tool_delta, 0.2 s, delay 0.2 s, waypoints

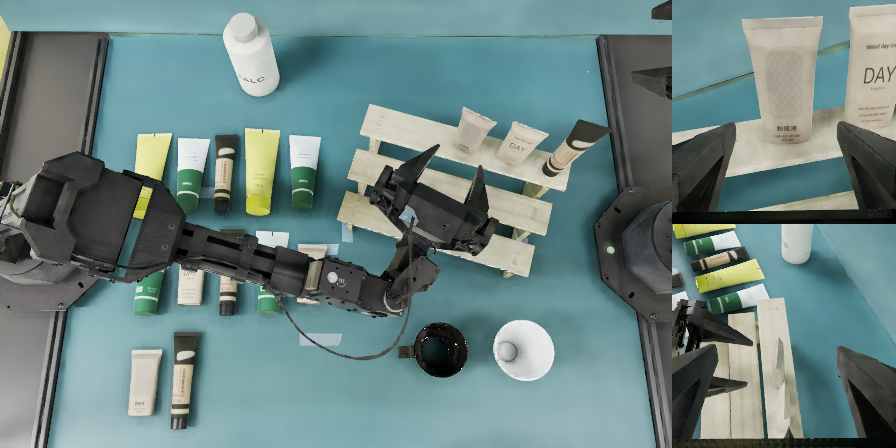R 257 374 258, -79 50 35, 41 0 91, 62. L 138 612 253, 47 15 87, 88 2 -48, 54. Camera 778, -3 96 27, 100 3 0

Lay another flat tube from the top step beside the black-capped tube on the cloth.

R499500500500500500500 L511499500500502498501
